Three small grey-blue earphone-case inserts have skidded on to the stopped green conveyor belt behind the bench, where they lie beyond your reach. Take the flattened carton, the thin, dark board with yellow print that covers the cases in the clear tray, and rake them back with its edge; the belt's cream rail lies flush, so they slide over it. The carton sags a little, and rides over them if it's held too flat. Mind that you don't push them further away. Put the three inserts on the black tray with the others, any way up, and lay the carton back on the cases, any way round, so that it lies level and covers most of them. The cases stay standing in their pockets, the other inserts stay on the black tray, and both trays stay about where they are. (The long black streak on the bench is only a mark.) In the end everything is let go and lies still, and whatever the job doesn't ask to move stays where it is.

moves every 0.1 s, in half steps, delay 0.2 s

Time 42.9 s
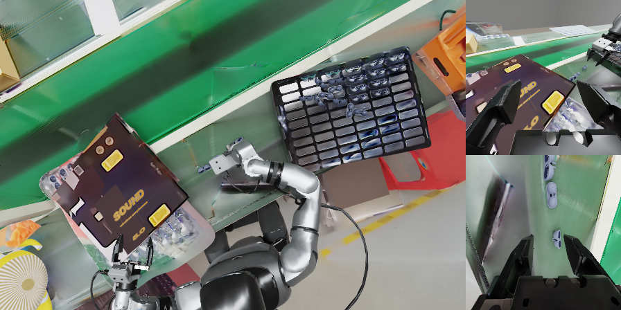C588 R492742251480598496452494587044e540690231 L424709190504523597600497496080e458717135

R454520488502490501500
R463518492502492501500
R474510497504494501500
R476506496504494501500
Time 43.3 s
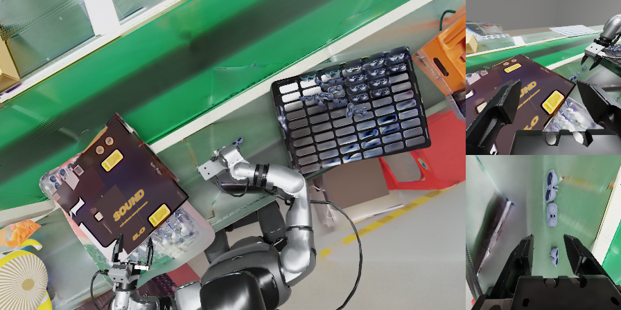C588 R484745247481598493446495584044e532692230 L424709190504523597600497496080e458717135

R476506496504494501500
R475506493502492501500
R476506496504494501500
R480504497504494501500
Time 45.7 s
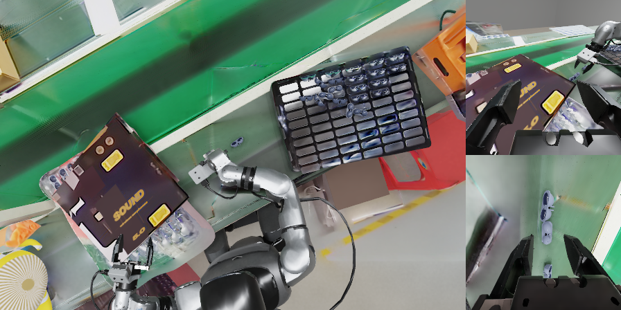C588 R475749245481598495441493581044e525694229 L424709190504523597600497496080e458717135

R504514501498504499500
R502514499
R502516499
R502516499
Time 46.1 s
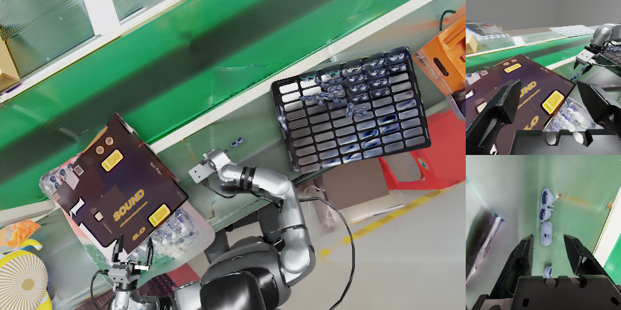C588 R475751246481598495442493581044e524695228 L424709190504523597600497496080e458717135

R504518499498504499500
R504518499
R504518499
R504516499
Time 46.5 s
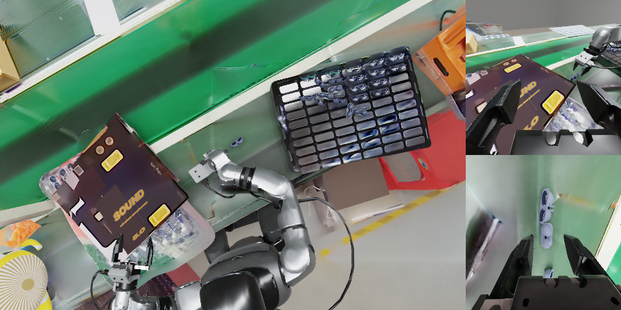C588 R475753245481598495443493582044e524696227 L424709190504523597600497496080e458717135

R504516499
R504516499
R505514497
R505514497
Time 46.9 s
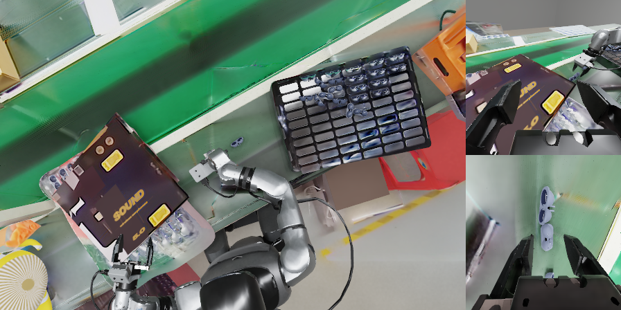C588 R475755246480598495444493582044e523697227 L424709190504523597600497496080e458717135

R505516497
R505518497
R505516497
R505514497
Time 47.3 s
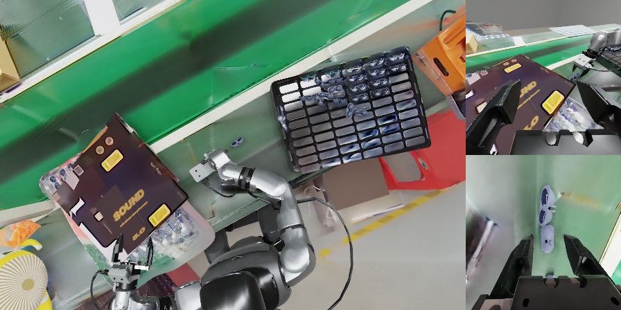C588 R475757246480598495444493582044e523697226 L424709190504523597600497496080e458717135

R507514498
R507516498
R505516497
R500500500500500500500
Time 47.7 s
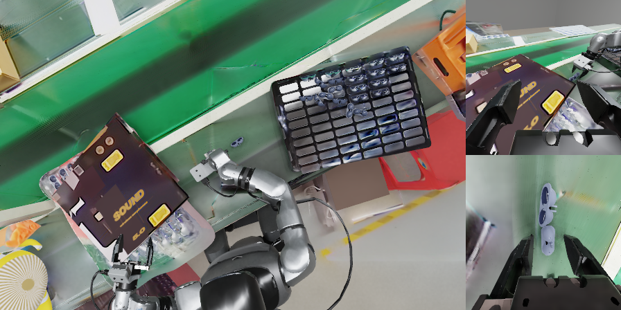C588 R475758246480598495444493582044e522698226 L424709190504523597600497496080e458717135

hold
hold
R504504499
R504504499
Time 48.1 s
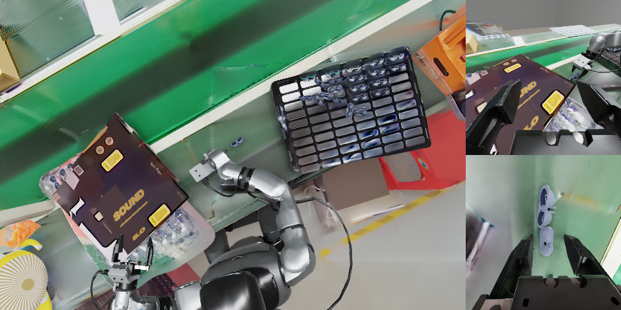C588 R474758246480598495443492582044e522698226 L424709190504523597600497496080e458717135

R504504499498500499460
R502504499498500499460
R502502499498500499471
R501502498500500500483
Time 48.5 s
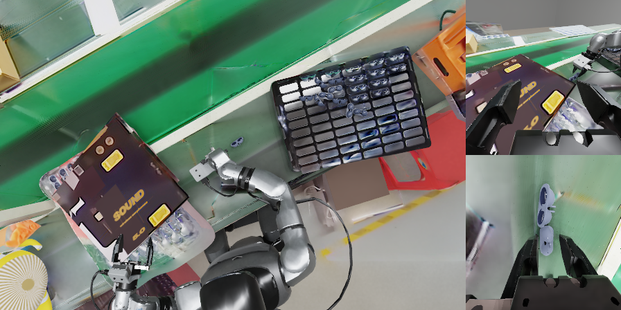C588 R475758246480598495443492582024e522698226 L424709190504523597600497496080e458717135

R501502498500502500483
R501502498500500500483
R501472498
R501442498
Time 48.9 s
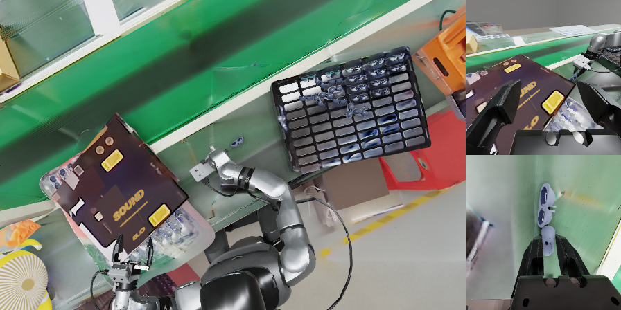C588 R475758246480598495443492582019e522697226 L424709190504523597600497496080e458717135

R498448499
R490468497
R492488500
R493490504
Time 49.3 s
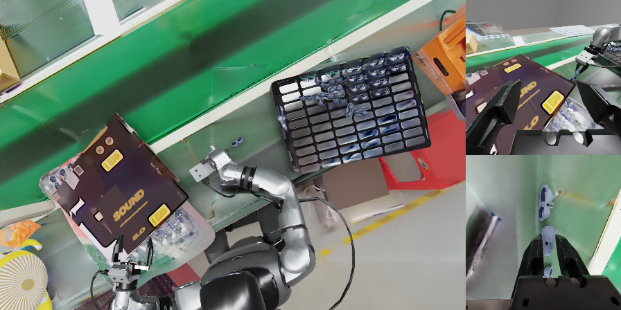C588 R476752246481598495443493582019e524695228 L424709190504523597600497496080e458717135

R493490504
R493490504
R493494502
R496496501
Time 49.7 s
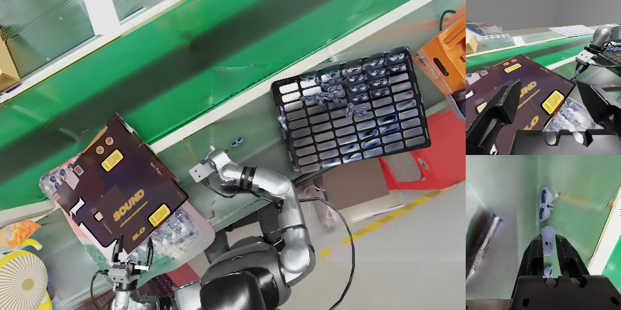C588 R476751246480598495443493582019e524695228 L424709190504523597600497496080e458717135

hold
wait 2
R515480506500506500490
R532460511500510500490
R561442520500518500490
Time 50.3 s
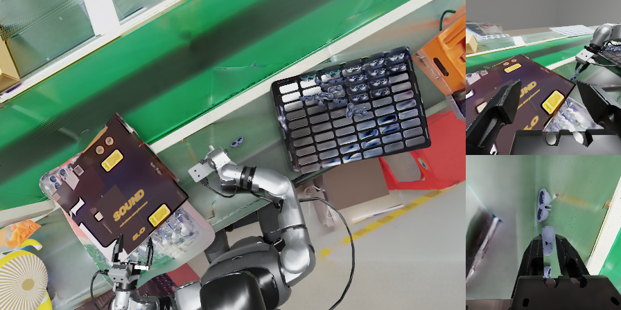C588 R475750246480598496444492582019e525694228 L424709190504523597600497496080e458717135

R579436523500522500490
R579446523498522501490
R571460514498520501490
R551476509498514501490
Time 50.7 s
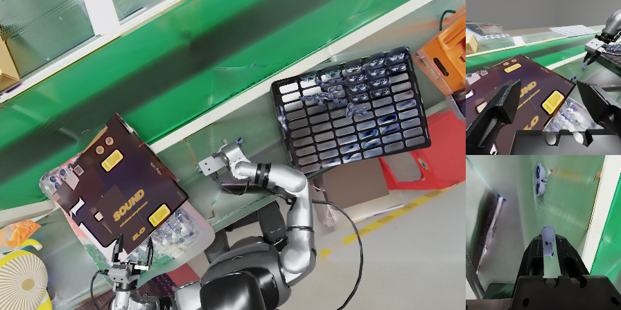C588 R487741252480598499453491588019e535690231 L424709190504523597600497496080e458717135

R550486513498514501490
R556494517498516501490
R565498521499518502490
R563498521499518502490
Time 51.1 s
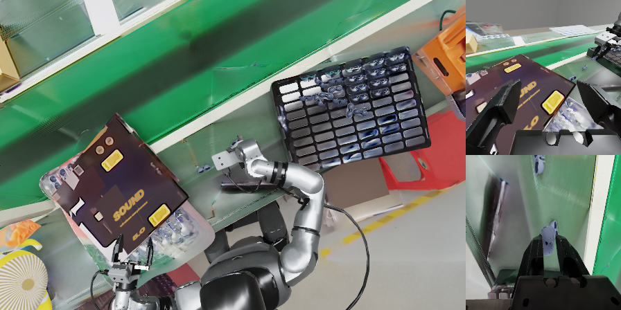C588 R498736255480598500462492592019e544687231 L424709190504523597600497496080e458717135

R561498520499518502490
R562498523500518500490
R564498523500518500490
R564500525500518500490
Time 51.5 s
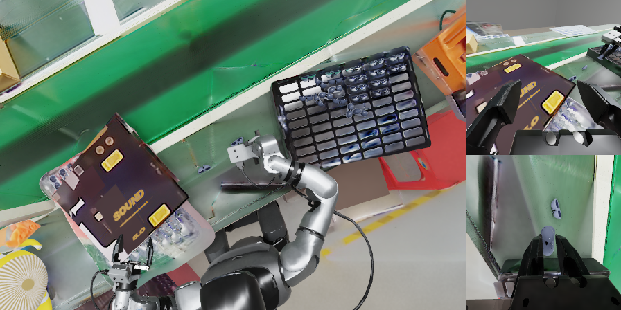C588 R510736258480598502473493596019e552686228 L424709190504523597600497496080e458717135

R566500526501520502490
R566500526501520502490
R568498524502520501490
R568498526500520500490
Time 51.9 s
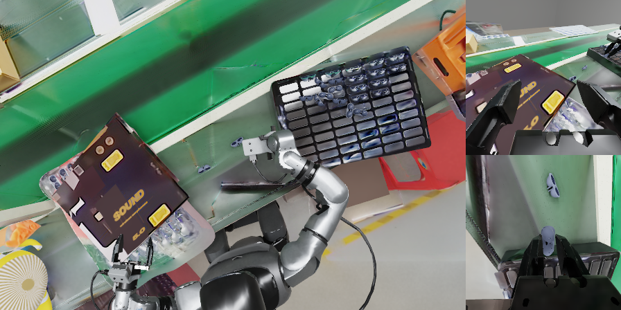C588 R521736262480598504483493598018e558685226 L424709190504523597600497496080e458717135

R570500525500520500490
R572500525500520500490
R571506523500518500490
R570510525500518500490
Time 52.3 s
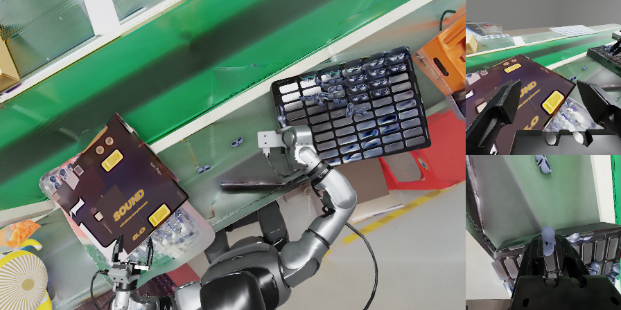C588 R532735266481598506494493600018e562684223 L424709190504523597600497496080e458717135

R565518521500516500490
R559522518501514498490
R550522513501510498490
R533516507501506498490
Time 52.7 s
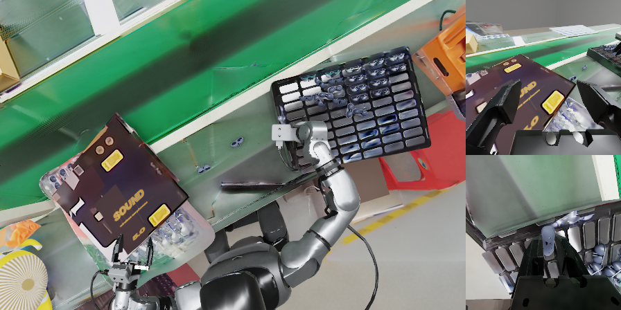C588 R542737269481598508502493600018e564683222 L424709190504523597600497496080e458717135

R530514506501506498490
R528514505501506498490
R530514504501508498490
R528512503499506498490
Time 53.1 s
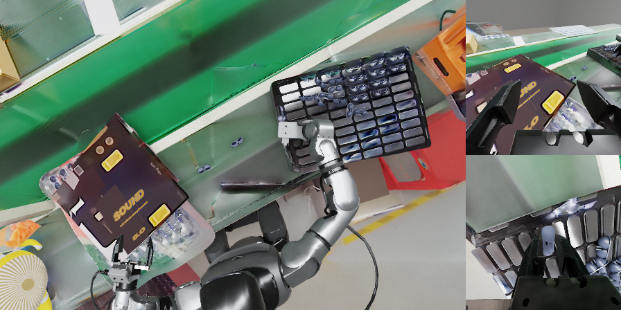C588 R546740271480598509505492600018e564684222 L424709190504523597600497496080e458717135

R526510503
R524510502
R524508502501504496490
R522508502
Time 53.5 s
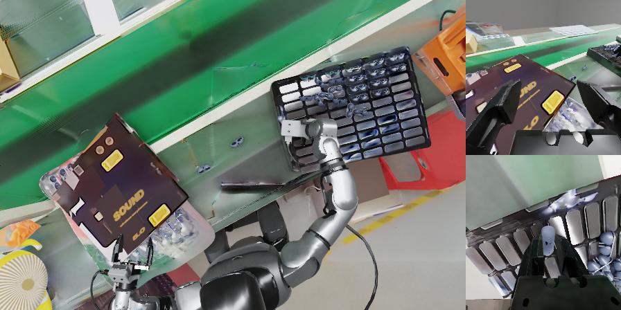C588 R548742272480598509507492599018e563685222 L424709190504523597600497496080e458717135

R523508500
R523508500499506496490
R517508498
R516506496
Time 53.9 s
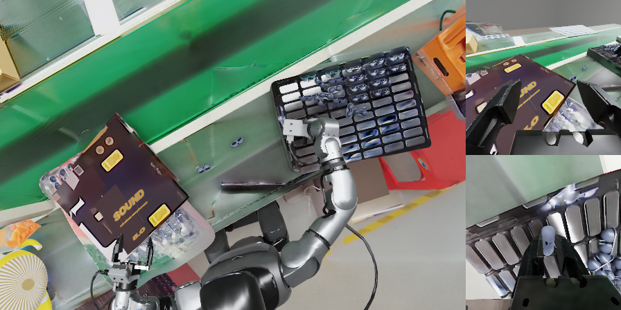C588 R549742273480598510508492599018e563686222 L424709190504523597600497496080e458717135

R515504498
R515504498
R518504496499502498516
R513504497499502498516
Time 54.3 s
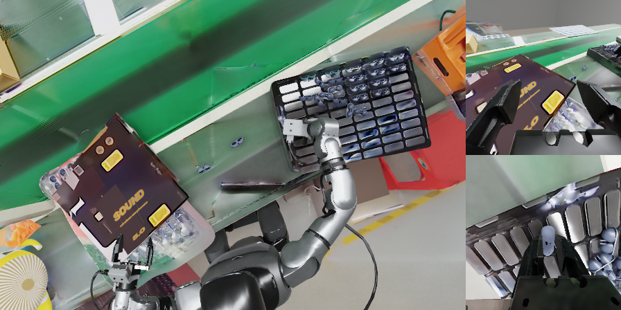C588 R550743273480598510509492599018e563686222 L424709190504523597600497496080e458717135

R509502498499500498513
R506500500
hold
hold
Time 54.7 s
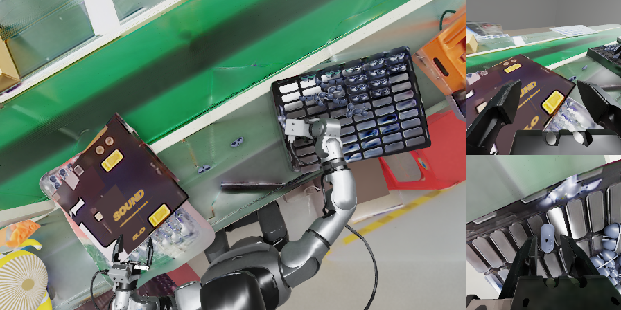C588 R551743273482598510509492599033e563686222 L424709190504523597600497496080e458717135

hold
hold
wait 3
R500470500500500500511
R500440500500500500511
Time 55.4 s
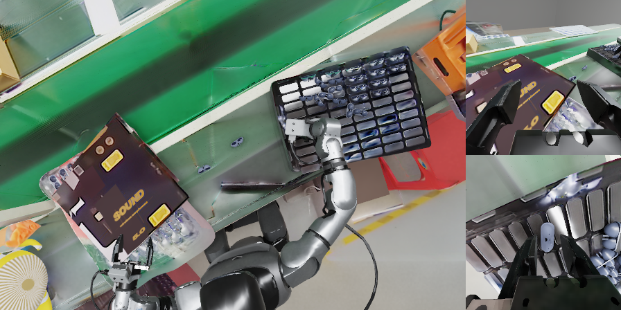C588 R552743273482598510509492599033e563685222 L424709190504523597600497496080e458717135

R477454492499498502506
R451486483499494504500
R434506474499490504500
R433508472499488502500
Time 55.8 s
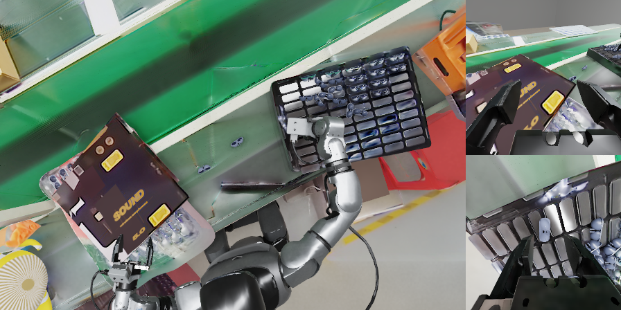C588 R551736272483598510508491599044e565682221 L424709190504523597600497496080e458717135

R430508469499488502500
R430508469498488501500
R428508469498488501500
R429506471499488502500
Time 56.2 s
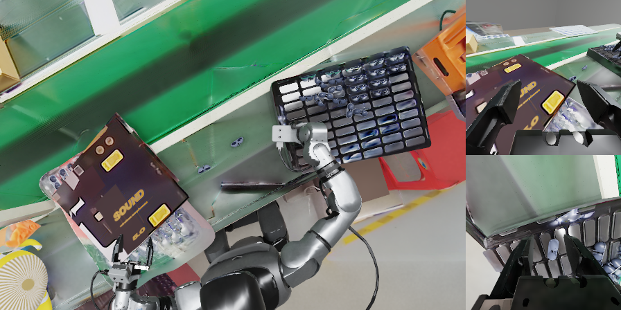C588 R540737268482598508501492600044e564683221 L424709190504523597600497496080e458717135

R430506473500488500500
R432506474500488500500
R432506474500488500500
R434506474500488500500
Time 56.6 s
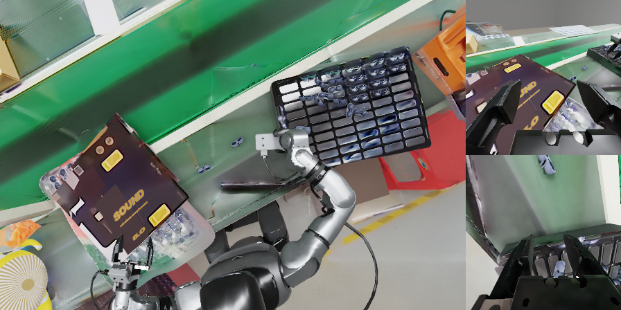C588 R527738263481598505493493600044e561685223 L424709190504523597600497496080e458717135

R432504474502488501500
R432504474502488501500
R433504472500488500500
R434506474500488500500
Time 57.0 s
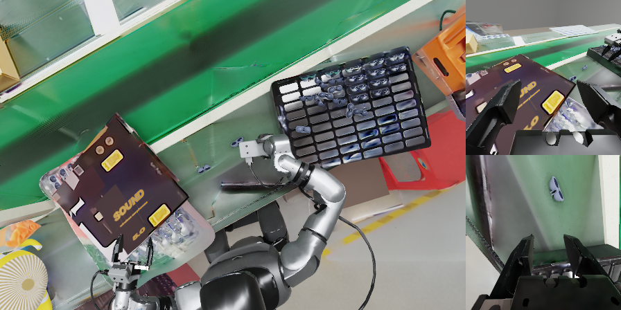C588 R515739258481598503486494599044e556687226 L424709190504523597600497496080e458717135

R435506472500486500500
R435506472500486500500
R432504474502488501500
R432506474502488499500
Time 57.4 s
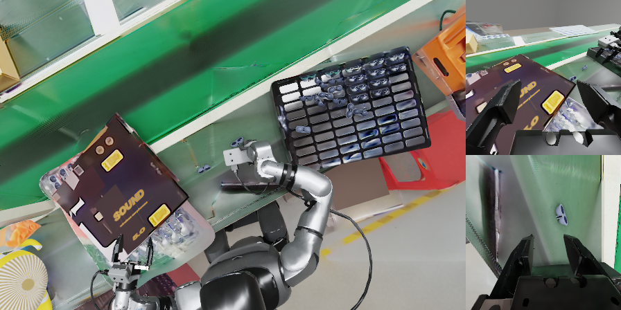C588 R504740253480598501477494597044e548690229 L424709190504523597600497496080e458717135

R434506476502488499500
R436506477502488501500
R436504475500488500500
R434504474500488500500
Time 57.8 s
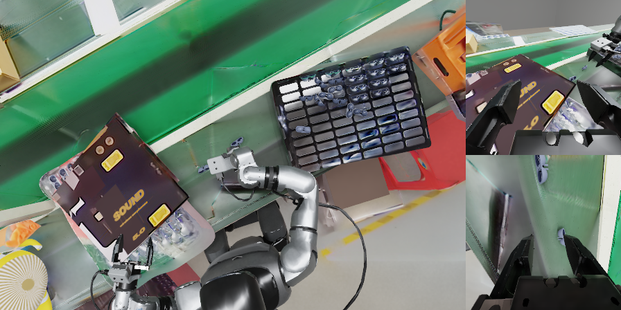C588 R492741248481598500469494595044e538691231 L424709190504523597600497496080e458717135

R434508476502490501500
R436514477502490501500
R443520481502492501500
R452520485502494501500
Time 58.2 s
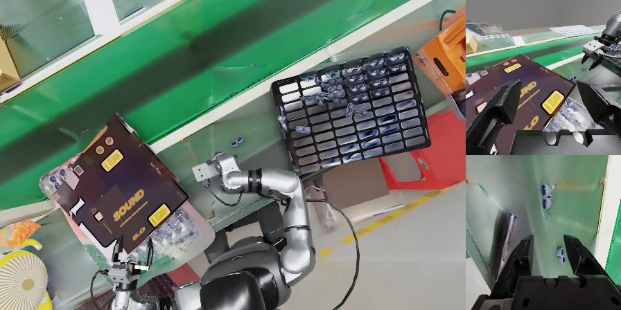C588 R480742243481598498463495593044e528692230 L424709190504523597600497496080e458717135

R460518487502494501500
R473510493
R477508492
R477508492
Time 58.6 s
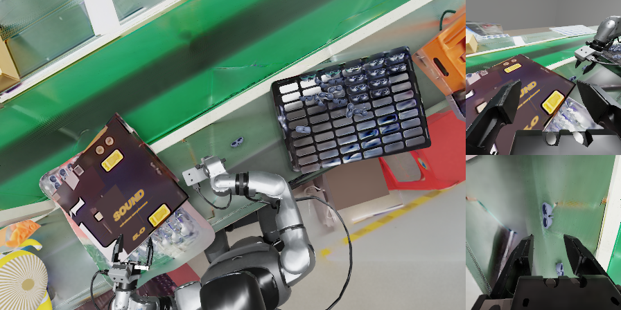C588 R473746241481598497460495592044e521694228 L424709190504523597600497496080e458717135

R474508489502494501500
R477506492
R479504492
R482504491
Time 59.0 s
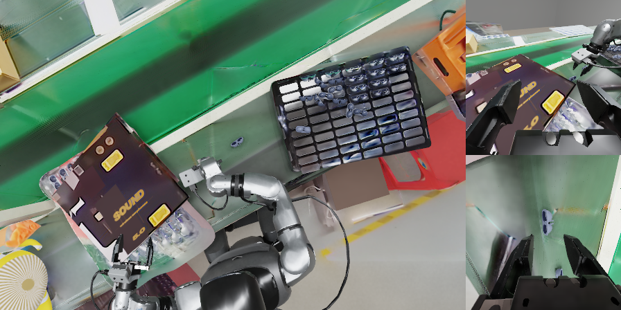C588 R470748240482598497459495591044e518694226 L424709190504523597600497496080e458717135

R482502491
R482502491
R484502492501494502500
R486502492501494502500
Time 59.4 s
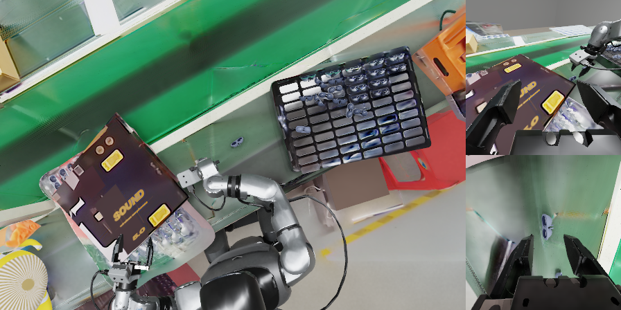C588 R468749239482598497459495591044e516695225 L424709190504523597600497496080e458717135

R487500493
R489498493
R489498493
R490498491
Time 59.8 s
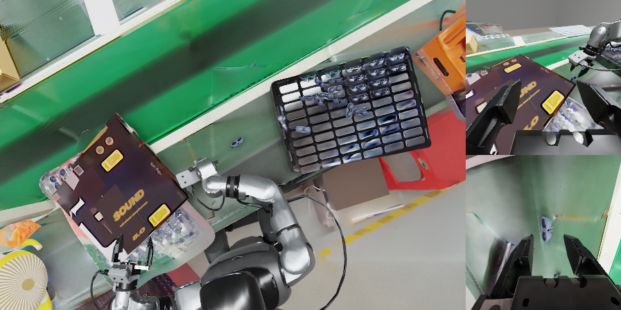C588 R468750239482598497458495591044e515695225 L424709190504523597600497496080e458717135

R492498492
R493496494
R495498497
hold
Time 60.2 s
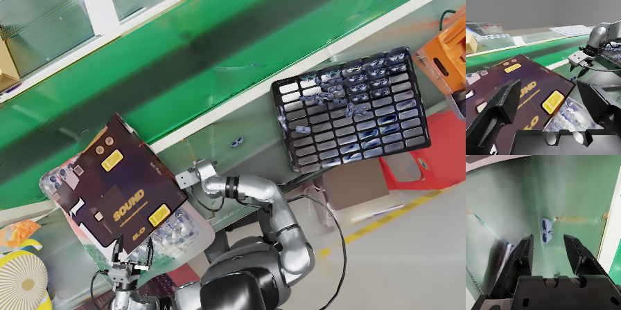C588 R467750238481598497457494590044e515695225 L424709190504523597600497496080e458717135

hold
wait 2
R500508500
R500518500
R500530500
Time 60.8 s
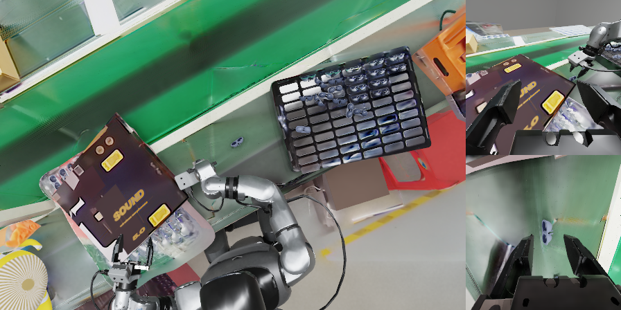C588 R466749238481598497457494590044e514695224 L424709190504523597600497496080e458717135

R502540501
R502540501
R504538499
R504524499
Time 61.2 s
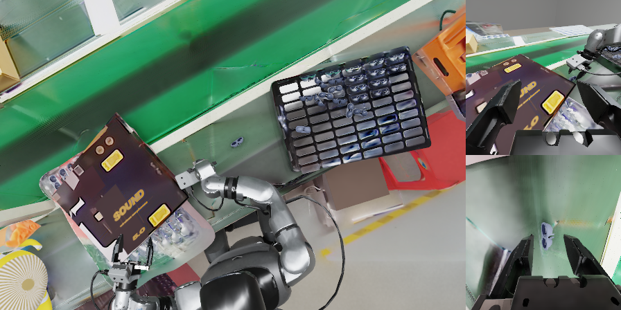C588 R466754239481598498457493590044e513697223 L424709190504523597600497496080e458717135

R504514499
R503506497498500499460
R503506497498500499460
R503506495498500499471
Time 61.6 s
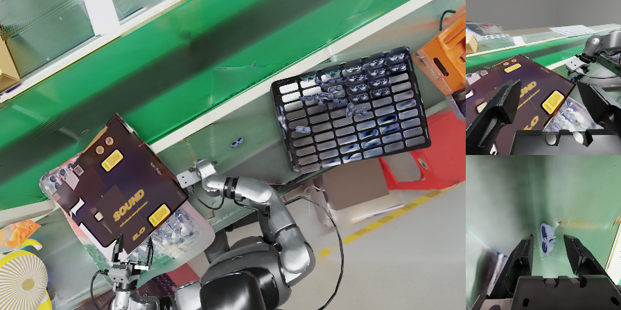C588 R466757239481598498457493590037e513698222 L424709190504523597600497496080e458717135

R502506494498500499482
R502504494498500499482
R503504497498500499482
R503474497
R501444496
R501450496
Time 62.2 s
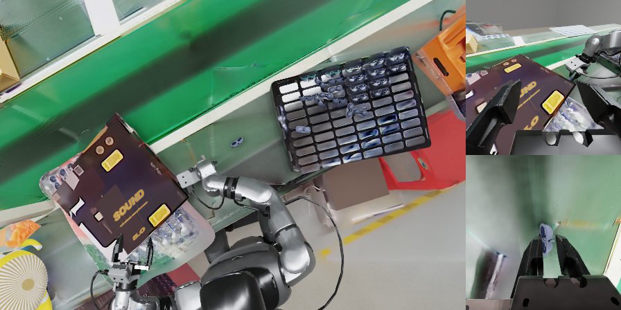C588 R466757239480598498457493590019e513698222 L424709190504523597600497496080e458717135

R495472495
R497490497
R498494501
R498494501
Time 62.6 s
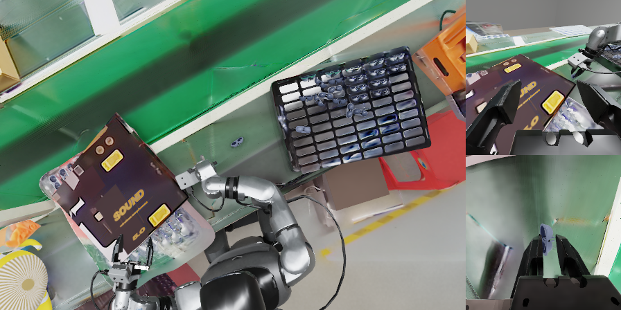C588 R466751239481598498456493590019e514696224 L424709190504523597600497496080e458717135

R497494503
R498494501
R498494501
hold
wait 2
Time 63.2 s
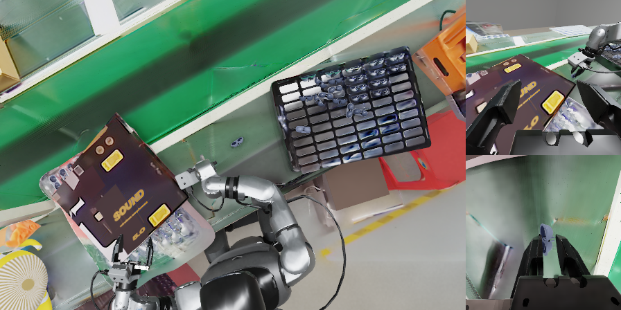C588 R466751239481598498457493590019e515695224 L424709190504523597600497496080e458717135

hold
R517480505
R537460510
R567440513
R584434510
R584444510
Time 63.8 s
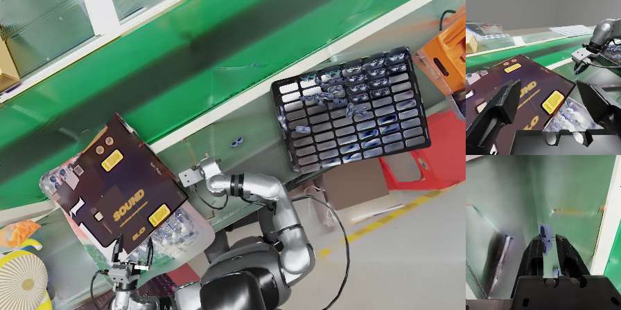C588 R472746241481598499458493590019e520693227 L424709190504523597600497496080e458717135

R572460502
R548478498
R547488504
R554496508
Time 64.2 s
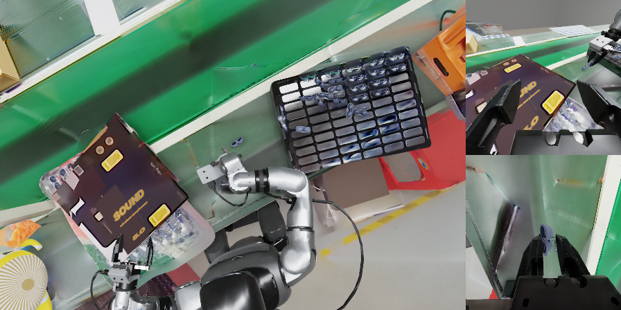C588 R487737244481598499458493590019e535689232 L424709190504523597600497496080e458717135

R565498513
R563498512
R561496512
R561498512
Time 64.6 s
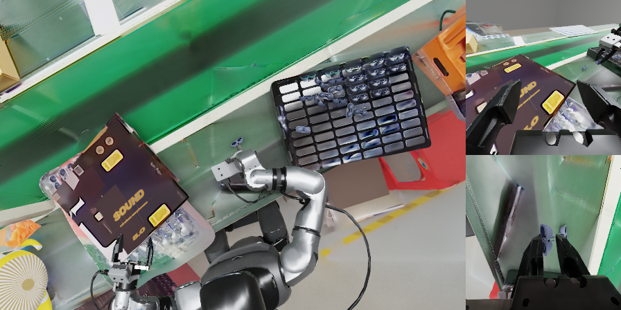C588 R498736247482598498457493590019e545687230 L424709190504523597600497496080e458717135

R561496512
R562498514
R562496516
R562498516
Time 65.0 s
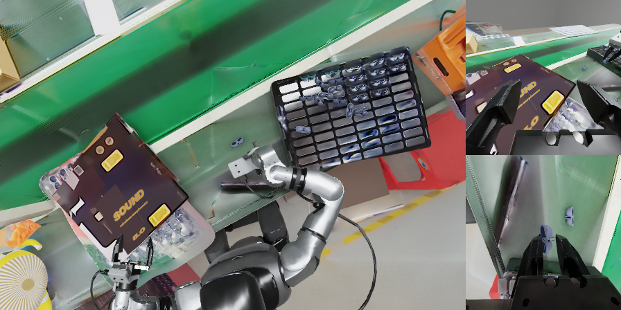C588 R510736249482598498457494590019e556685227 L424709190504523597600497496080e458717135

R564498517
R566498517
R565496519
R567496520
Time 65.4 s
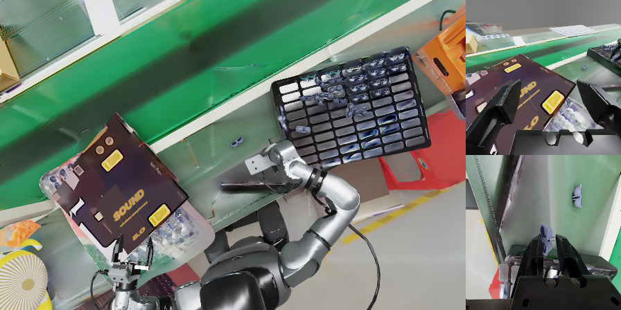C588 R522736251482598497456494590019e564682222 L424709190504523597600497496080e458717135

R567498520
R570498518
R570502518
R570508518
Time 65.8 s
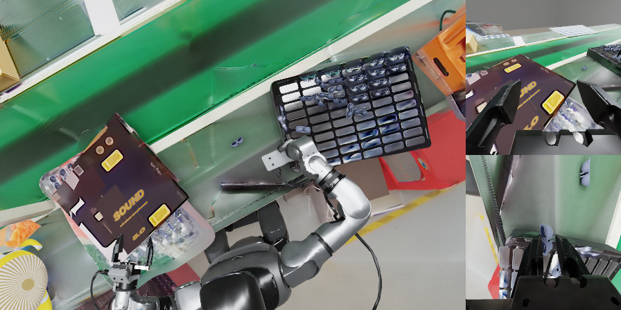C588 R534735254481598497456494589019e569679218 L424709190504523597600497496080e458717135

R563516519
R556518515
R549520511
R533514507
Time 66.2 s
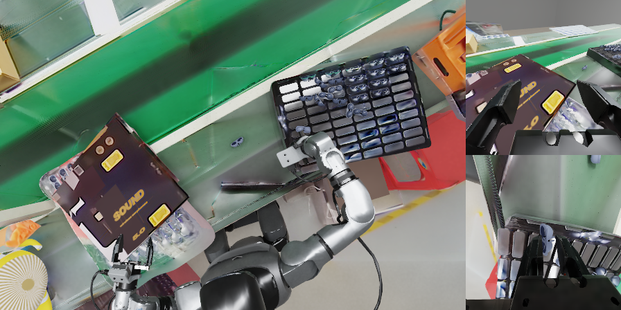C588 R544737257480598497455494589019e571678216 L424709190504523597600497496080e458717135

R532514504
R531514502
R532516502
R529514501
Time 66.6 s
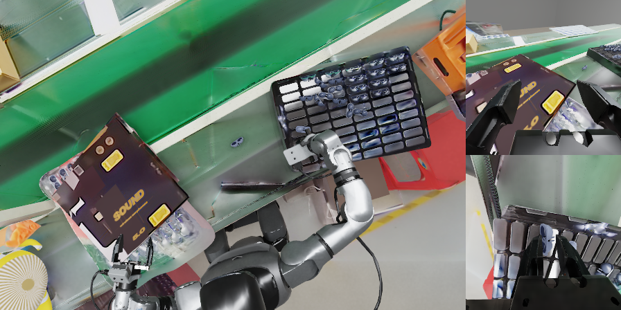C588 R548739258479598497455493589019e571679216 L424709190504523597600497496080e458717135

R527512501
R525512500
R523512498
R523510498
